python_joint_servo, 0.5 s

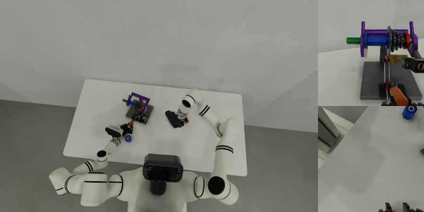R joints 75 88 -119 -67 81 97 -71, 353 -104 192, -8 12 -99, 86 52 0, 25. L joints 1 -84 142 102 -144 22 96, 366 199 90, 76 -31 -57, -37 -93 1, 20. Camera 19 3 1282, 38 0 -92, 3 -100 1
right.servo_j([1.304, 1.544, -2.083, -1.175, 1.417, 1.685, -1.243])
right.gripper.move(0.025)
left.servo_j([0.010, -1.468, 2.487, 1.772, -2.516, 0.378, 1.668])
left.gripper.move(0.020)

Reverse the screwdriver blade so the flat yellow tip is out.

right.gripper.move(0.026)
left.servo_j([0.011, -1.463, 2.483, 1.772, -2.516, 0.390, 1.667])
left.gripper.move(0.000)
